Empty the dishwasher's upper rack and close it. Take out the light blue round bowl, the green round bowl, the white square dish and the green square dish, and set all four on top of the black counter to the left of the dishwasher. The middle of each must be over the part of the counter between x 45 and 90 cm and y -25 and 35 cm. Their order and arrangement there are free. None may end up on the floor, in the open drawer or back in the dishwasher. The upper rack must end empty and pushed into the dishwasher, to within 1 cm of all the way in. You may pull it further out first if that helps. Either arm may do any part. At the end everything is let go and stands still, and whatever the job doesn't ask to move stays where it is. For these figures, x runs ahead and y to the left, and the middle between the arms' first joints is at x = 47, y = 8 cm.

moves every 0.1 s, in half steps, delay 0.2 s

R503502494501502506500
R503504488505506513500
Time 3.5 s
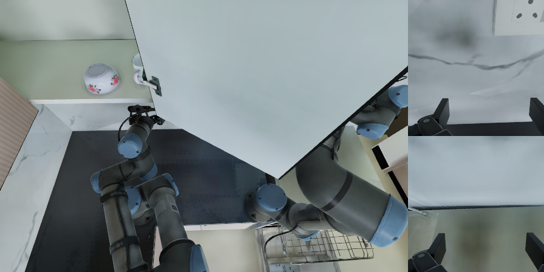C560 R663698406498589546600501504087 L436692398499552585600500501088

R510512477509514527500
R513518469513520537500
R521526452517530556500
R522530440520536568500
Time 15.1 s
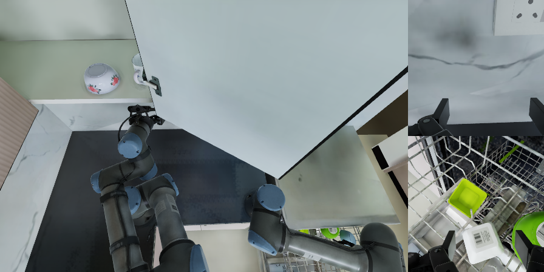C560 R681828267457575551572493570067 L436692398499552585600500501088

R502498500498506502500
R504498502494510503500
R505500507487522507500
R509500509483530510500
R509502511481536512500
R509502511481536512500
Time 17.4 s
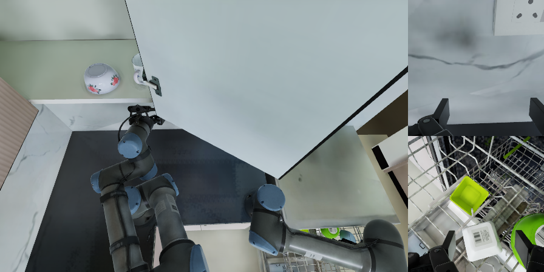C560 R680828267458578546566491575067 L436692398499552585600500501088

hold
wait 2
R500502502498508504500
R502502502495514506500
R505502507491530511495
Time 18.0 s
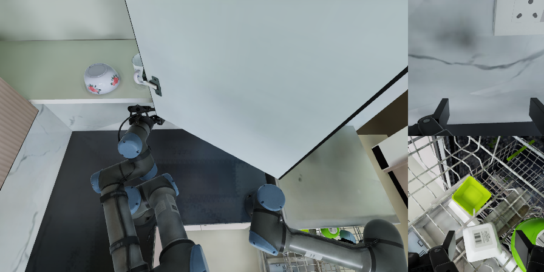C560 R680828267457578546564490576067 L436692398499552585600500501088

R509502507489540513495
R511502509486548517495
R513500509486548517500
R509500507491536513500
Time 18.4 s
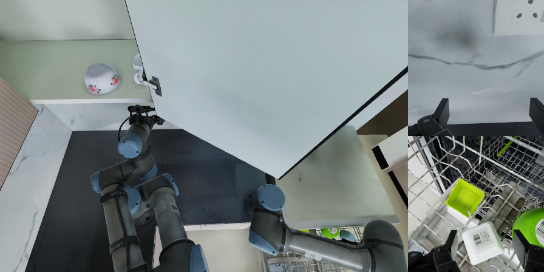C560 R681828268461578549578500563063 L436692398499552585600500501088

R508498505493526507500
R504498500498512502500
R504498500498506500500
hold
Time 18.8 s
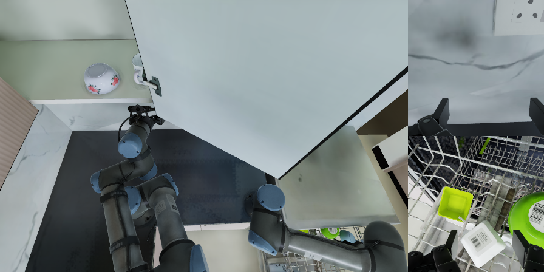C560 R682829270466578553590510543063 L436692398499552585600500501088

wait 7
R496508500502492498500
R494518499505486494500
R488538499511472489505
R484552498513464485505
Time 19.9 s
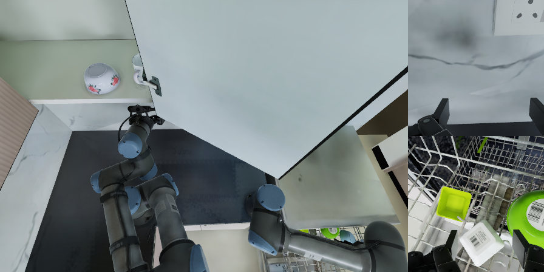C560 R682829269466578552588507547063 L436692398499552585600500501088

R482564500516460483505
R484566504513466485500
R487558505509478491500
R491546505504490496500
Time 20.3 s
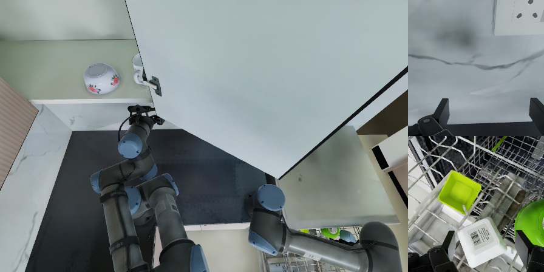C560 R680838269462577551577496564068 L436692398499552585600500501088

R496530504
R498522504
R498512504500500500465
R498508504500500500465
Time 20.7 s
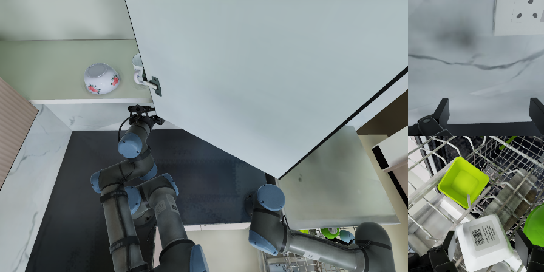C560 R679845270461577550572491569068 L436692398499552585600500501088

R498504502500500500466
R498500498500500502480
R498502500500500502480
R498502500500500502480
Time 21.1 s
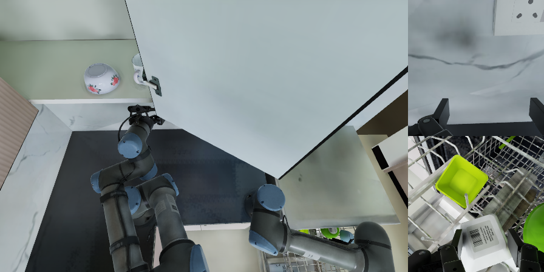C560 R679846270461577550572491569053 L436692398499552585600500501088

R498504500
R498502500
R498502500
R498504500
R498504500
R498502500
R498502500
R498502500
R498502500
R498494500
R498486498
R497460488
R498442476
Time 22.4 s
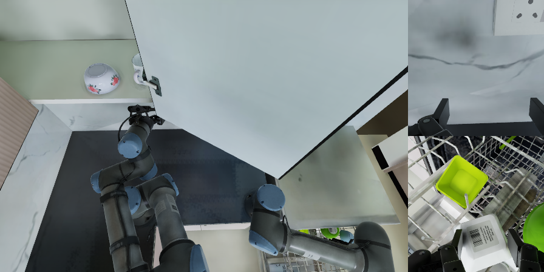C560 R679845270461577550572492569052 L436692398499552585600500501088

R501424466
R501422464
R501436468
R500454476
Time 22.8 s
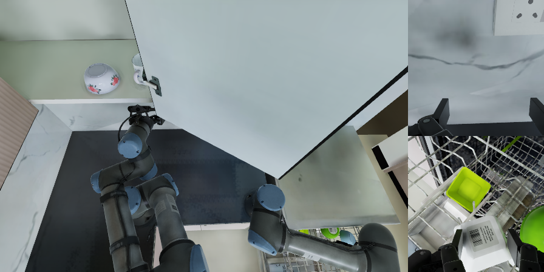C560 R679833265461577550572492569052 L436692398499552585600500501088

R501478488
R501488494
hold
hold
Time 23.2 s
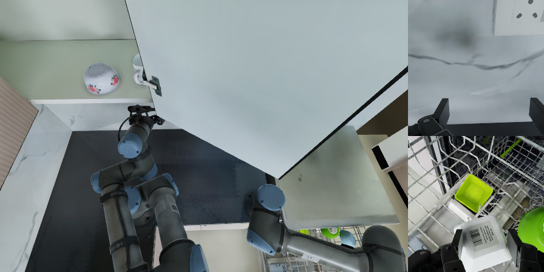C560 R679828262461577550572492569052 L436692398499552585600500501088

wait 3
R496484500
R490470499
R478434496496498500490
R469412493
R459376490494498499490
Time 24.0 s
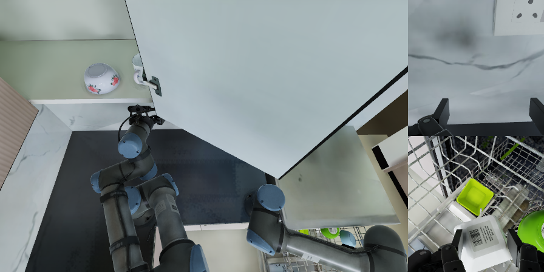C560 R677822262460577550572492569052 L436692398499552585600500501088

R455364490494498501490
R450352493492498501490
R446354497494498501490
R441356508494500501490
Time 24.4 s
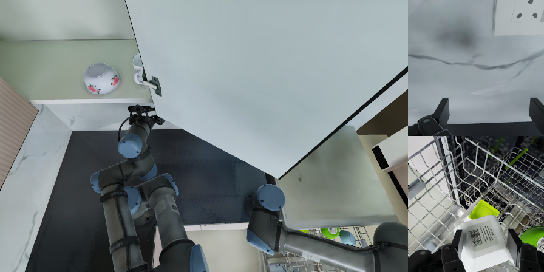C560 R669798260459579546571496570052 L436692398499552585600500501088

R438358516492498501490
R434366536490498501490
R431374548490498501490
R425392571490500501490
